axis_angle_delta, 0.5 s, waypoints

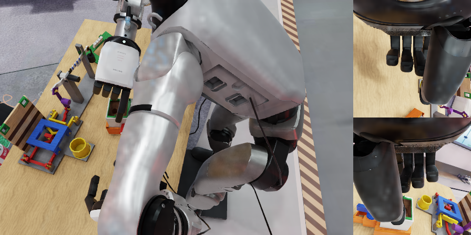R 158 17 308, 18 6 -98, -18 98 2, 89, tips 9 61 195, -9 208 192, -14 79 131, -32 79 122, -51 87 115. L 139 199 279, 56 -83 -7, -71 -52 48, 55, tips -53 -80 191, -71 -188 184, -50 -79 119, -66 -78 108, -83 -83 96. Camera -54 359 879, 8 -48 -87, -99 -17 0

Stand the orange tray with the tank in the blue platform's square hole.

right position: -0.2 -0.3 -0.3; rotation: -0.41 0.86 -0.30 1.0; gripper: 9.6; thumb: 0.0 0.0 0.0; index: 0.0 0.0 0.0; middle: 0.0 0.0 0.0; ring: 0.0 0.0 0.0
left position: 0.0 0.0 0.0; rotation: -0.82 -0.27 -0.50 0.1; gripper: 6.2; thumb: 0.0 -0.1 0.0; index: 0.0 0.0 0.0; middle: 0.0 0.0 0.0
